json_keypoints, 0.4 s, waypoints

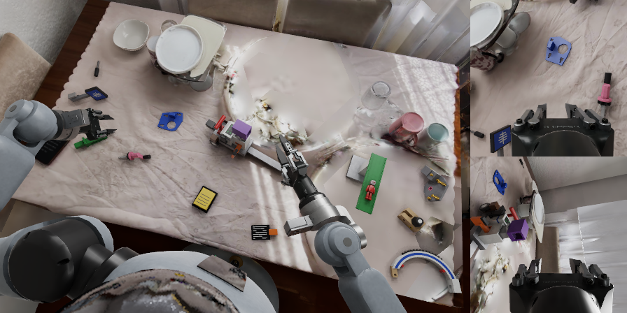R 435 29 252, 64 74 -19, 23 5 97, 49. L 306 540 123, 50 -3 -86, -70 -60 -38, 33. Camera 100 -12 1011, 31 16 -94, 46 -89 0
{"right": {"points": [358.3, -60.4, 274.9, 427.5, 27.1, 218.9, 443.4, 30.2, 285.7]}, "left": {"points": [245.9, 543.5, 226.6, 287.4, 523.7, 112.7, 324.6, 555.5, 133.1]}}

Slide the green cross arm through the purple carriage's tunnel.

{"right": {"points": [358.3, -60.3, 275.2, 427.5, 27.1, 219.1, 443.3, 30.4, 285.7]}, "left": {"points": [163.7, 691.0, 176.8, 194.0, 641.6, 68.4, 225.1, 684.8, 70.4]}}
